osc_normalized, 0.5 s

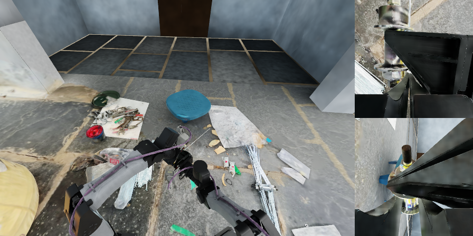R 358 -47 219, 72 69 -11, 10 6 99, 22. L 316 -28 222, 46 -41 -79, -66 -75 1, 0. Camera -44 -53 876, 70 2 -71, 3 -100 0

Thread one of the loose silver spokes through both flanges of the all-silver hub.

[0.001, 0.001, 0.004, 0.000, 0.000, 0.000, 1.00, -0.005, 0.000, -0.002, 0.000, 0.000, 0.000, 1.00]
